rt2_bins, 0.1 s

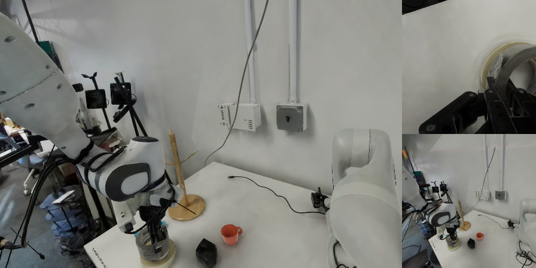R 410 113 86, -14 2 -99, 10 99 1, 16. Camera 303 -414 600, 50 80 -33, 81 -57 -15

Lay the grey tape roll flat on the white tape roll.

0 128 128 126 129 127 128 255
